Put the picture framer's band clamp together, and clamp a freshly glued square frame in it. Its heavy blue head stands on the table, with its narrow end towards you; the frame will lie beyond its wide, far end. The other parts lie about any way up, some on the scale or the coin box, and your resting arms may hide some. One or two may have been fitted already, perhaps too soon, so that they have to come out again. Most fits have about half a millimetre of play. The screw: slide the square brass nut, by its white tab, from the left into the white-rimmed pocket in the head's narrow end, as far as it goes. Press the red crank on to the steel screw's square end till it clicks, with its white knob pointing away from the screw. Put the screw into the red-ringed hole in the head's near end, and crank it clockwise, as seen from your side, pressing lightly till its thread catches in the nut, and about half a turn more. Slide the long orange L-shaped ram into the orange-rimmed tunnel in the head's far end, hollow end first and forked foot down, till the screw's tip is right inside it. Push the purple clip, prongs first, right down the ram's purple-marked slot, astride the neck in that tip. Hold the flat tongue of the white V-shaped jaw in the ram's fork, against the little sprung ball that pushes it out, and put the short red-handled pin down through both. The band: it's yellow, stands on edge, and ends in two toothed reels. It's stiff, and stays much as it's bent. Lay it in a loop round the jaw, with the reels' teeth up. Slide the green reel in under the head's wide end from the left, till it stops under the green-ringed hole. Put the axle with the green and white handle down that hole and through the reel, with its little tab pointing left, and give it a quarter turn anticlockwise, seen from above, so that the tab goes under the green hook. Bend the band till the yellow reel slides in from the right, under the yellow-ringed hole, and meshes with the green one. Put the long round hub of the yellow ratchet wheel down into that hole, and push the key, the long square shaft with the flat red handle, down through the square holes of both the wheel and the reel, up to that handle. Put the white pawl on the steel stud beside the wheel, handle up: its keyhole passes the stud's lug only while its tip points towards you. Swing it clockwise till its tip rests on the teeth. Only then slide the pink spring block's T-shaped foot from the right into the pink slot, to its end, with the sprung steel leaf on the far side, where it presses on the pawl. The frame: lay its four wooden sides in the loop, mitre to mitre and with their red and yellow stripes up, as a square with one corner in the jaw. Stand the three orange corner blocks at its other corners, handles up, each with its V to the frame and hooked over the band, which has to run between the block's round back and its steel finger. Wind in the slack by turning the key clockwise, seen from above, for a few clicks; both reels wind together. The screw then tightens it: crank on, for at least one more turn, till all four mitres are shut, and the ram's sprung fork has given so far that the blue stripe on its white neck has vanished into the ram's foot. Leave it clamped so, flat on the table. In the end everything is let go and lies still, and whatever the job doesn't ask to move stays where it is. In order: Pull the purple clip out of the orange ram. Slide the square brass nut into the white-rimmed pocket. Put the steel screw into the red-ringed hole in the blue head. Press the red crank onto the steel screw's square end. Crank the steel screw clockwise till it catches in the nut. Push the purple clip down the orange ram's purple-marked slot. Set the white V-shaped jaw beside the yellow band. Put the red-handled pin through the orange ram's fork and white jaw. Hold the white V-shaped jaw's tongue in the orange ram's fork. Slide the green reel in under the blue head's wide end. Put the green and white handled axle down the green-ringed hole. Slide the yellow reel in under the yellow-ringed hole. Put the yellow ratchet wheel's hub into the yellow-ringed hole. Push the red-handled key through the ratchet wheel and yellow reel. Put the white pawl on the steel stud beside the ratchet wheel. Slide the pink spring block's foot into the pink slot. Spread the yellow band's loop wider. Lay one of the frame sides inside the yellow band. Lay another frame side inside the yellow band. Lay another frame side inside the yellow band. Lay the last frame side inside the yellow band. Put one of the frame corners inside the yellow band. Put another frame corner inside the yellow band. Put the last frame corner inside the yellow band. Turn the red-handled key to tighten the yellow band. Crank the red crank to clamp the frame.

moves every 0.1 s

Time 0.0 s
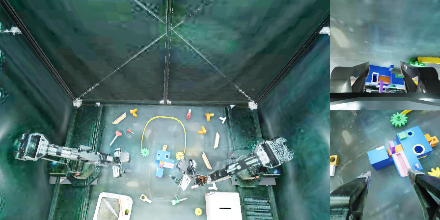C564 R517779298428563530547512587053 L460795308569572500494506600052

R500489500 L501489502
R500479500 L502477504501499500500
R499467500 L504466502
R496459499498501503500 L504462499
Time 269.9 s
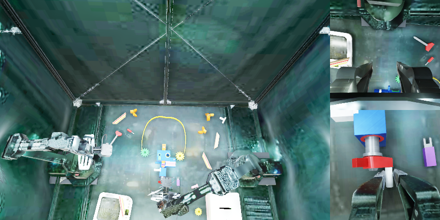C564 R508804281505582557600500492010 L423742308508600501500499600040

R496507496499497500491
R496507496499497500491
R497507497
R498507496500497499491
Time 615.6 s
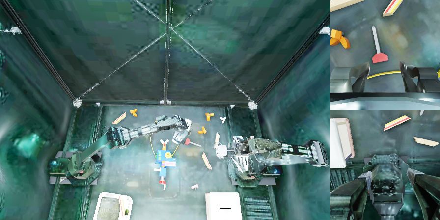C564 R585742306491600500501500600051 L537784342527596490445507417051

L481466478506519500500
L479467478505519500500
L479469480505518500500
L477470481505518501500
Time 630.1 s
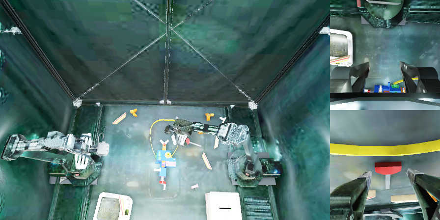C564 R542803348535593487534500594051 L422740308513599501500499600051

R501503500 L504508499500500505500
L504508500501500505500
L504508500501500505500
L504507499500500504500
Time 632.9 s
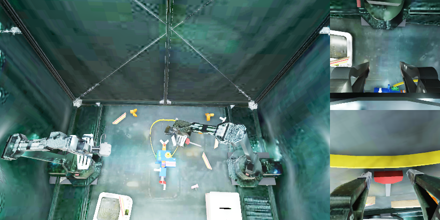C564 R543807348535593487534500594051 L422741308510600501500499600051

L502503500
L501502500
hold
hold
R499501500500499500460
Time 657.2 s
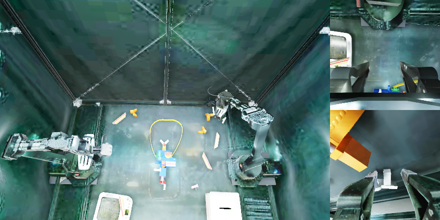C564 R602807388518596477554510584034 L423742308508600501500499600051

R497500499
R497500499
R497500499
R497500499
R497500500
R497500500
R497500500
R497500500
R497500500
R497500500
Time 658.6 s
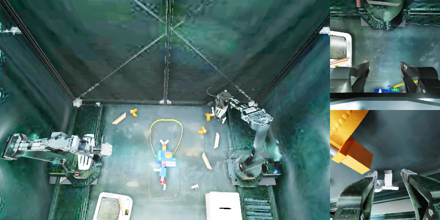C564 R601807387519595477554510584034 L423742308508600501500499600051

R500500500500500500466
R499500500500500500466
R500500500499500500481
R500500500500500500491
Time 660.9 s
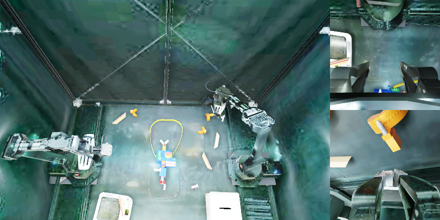C564 R594795384517593468539523589010 L423742308508600501500499600051

R474476489491483510491
R474479488490483510491
R475480487491484510491
R476483486490484510491
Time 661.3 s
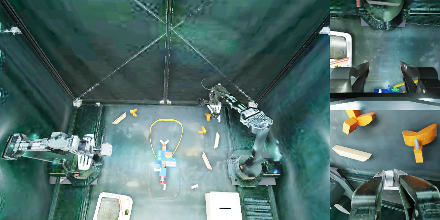C564 R586789380514591461519536591010 L423742308508600501500499600051

R477485486490484511491
R477487486490483511491
R477490484490483511491
R478491484489484511491
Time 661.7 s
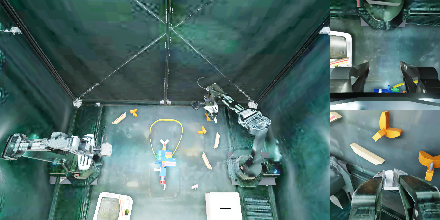C564 R577784374512587452492549587010 L423742308508600501500499600051

R479491484489484511491
R479492484489484511491
R479493483489484512491
R480494483489484512491
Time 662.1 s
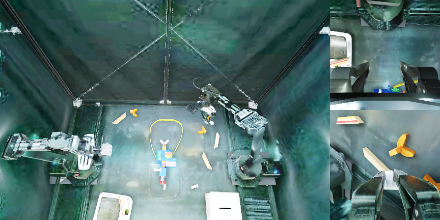C564 R569782369511582444469557576010 L423742308508600501500499600051

R481494483489484512491
R481494483489484512491
R481494483489484512491
R482495483489485512491
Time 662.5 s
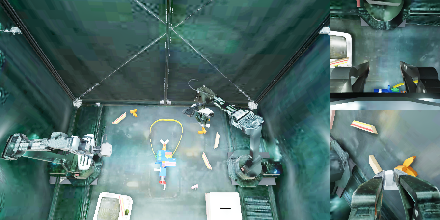C564 R563780363511576436447559561010 L423742308508600501500499600051

R483496482489485513491
R483497482489485513491
R483497482489485513491
R484498482488485513491
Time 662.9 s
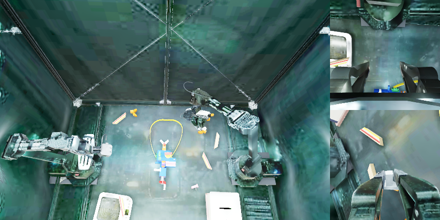C564 R556779356513569429428556542010 L423742308508600501500499600051

R484498483488486513491
R485499483488486513491
R485499482488486514491
R485500481488487514491
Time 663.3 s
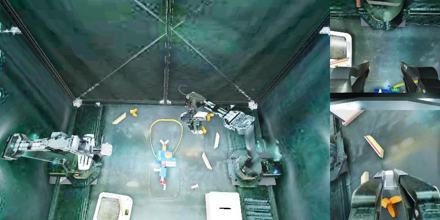C564 R552780351515563423416549523010 L423742308508600501500499600051

R486501481488487514491
R486503482488487514491
R487503482488487514491
R488505481487487513491
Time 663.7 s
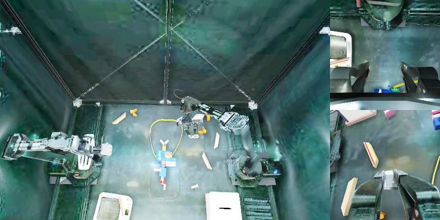C564 R546781344519554418406534500010 L423742308508600501500499600051

R488506481487488513491
R489509481487488514491
R489510481487489514491
R490514482487490513491
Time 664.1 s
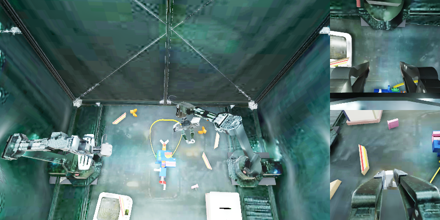C564 R542785337523545414403516482010 L423742308508600501500499600051

R492514484489491512491
R494512488491493510491
R496511492494496506491
R498511495496498504491
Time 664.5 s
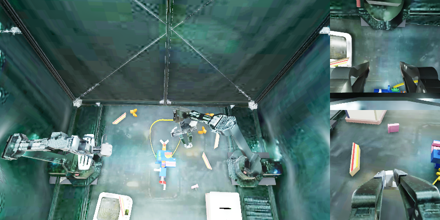C564 R540790333526539412404504473010 L423742308508600501500499600051

R499510497497498503491
R500508497498499502491
R499506497498499502491
R499506498498499502491
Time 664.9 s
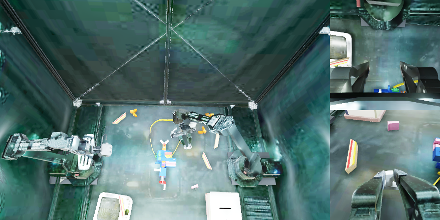C564 R540794333527537411404502472010 L423742308508600501500499600051

R500507498498499502491
R500505498
hold
hold
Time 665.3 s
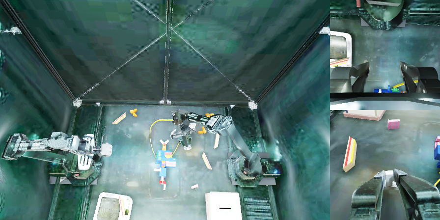C564 R540795332527537411404501471010 L423742308508600501500499600051

hold
hold
hold
hold
R501503500
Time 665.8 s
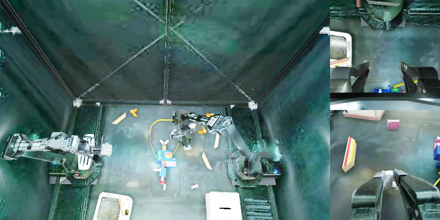C564 R540795332527537411404500471010 L423742308508600501500499600051

R501507500
R501509500
R501510500
R501510500
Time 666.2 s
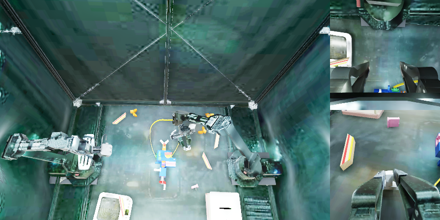C564 R540798332526537411404500471010 L423742308508600501500499600051

R501510500
R501508501
R501505501
R500503501
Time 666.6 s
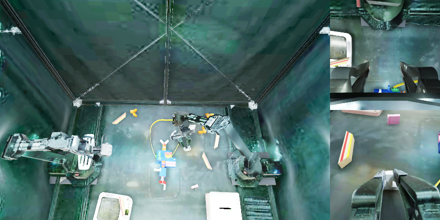C564 R540800332526536411404500472010 L423742308508600501500499600051

hold
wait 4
R500500500500499500519
R501500500500500500519
R500499500500500500514
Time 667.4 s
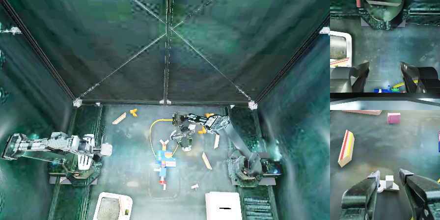C564 R540801332527537411404500471027 L423742308508600501500499600051

hold
hold
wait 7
R499489504
R498479508
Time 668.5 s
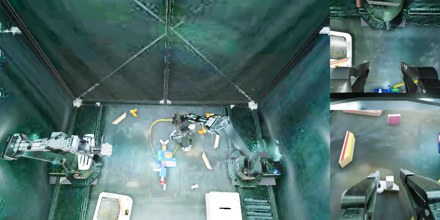C564 R540800332527536411404500471027 L423742308508600501500499600051

R497474510503501497500
R496473510506503495500
R498478506510505491500
R499482504512506487500
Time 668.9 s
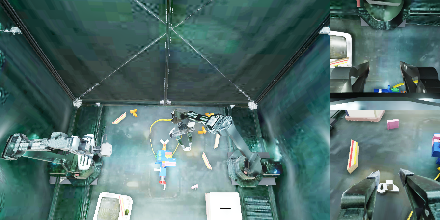C564 R539793334528538412404509473027 L423742308508600501500499600051

R500485503514507486505
R500488500514508486505
R501490498514508486500
R501492497514508486500
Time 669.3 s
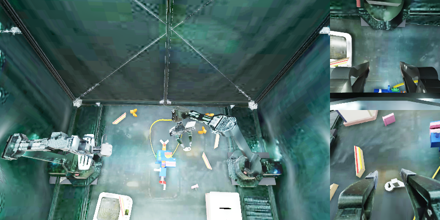C564 R539790335528546416406531486032 L423742308508600501500499600051

R501493497513508486500
R501493496513508486500
R501493496514509486500
R501494497514510487500
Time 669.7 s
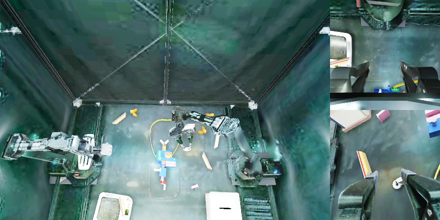C564 R539788334529554421413550502032 L423742308508600501500499600051

R501494497514510488500
R502495497514510488500
R502495497514510488500
R501495497514510488500
